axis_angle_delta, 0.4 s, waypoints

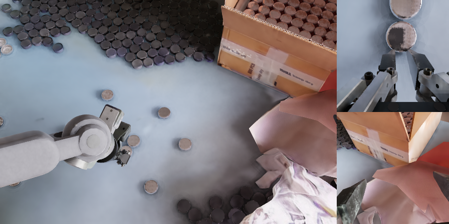R 532 -321 265, 77 24 -60, 30 -96 0, 88. L 441 198 6, 25 -8 -97, -27 -96 1, 16. Camera 114 13 957, 46 8 -89, 17 -99 0

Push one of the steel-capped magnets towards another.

left position: 0.9 0.1 0.1; rotation: 0.83 -0.34 -0.43 0.5; gripper: 1.5
